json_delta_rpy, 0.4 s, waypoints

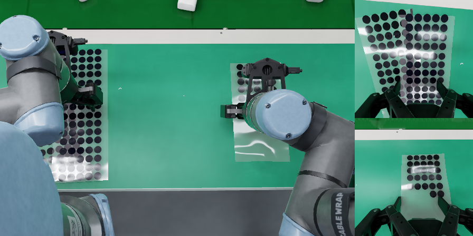R 311 -174 5, 37 -5 -93, -3 -100 4, 87. L 316 228 5, 0 -4 -100, 5 -100 4, 88. Camera -12 13 860, 34 -2 -94, -1 -100 2

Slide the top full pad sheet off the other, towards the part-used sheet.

{"right": {"position": {"x": -0.5, "y": -17.5, "z": -1.1}, "rotation": {"roll": 0.0, "pitch": 0.7, "yaw": 0.3}, "grip": 0.99}, "left": {"position": {"x": -1.0, "y": -23.1, "z": 0.0}, "rotation": {"roll": 0.2, "pitch": 0.1, "yaw": 1.0}}}
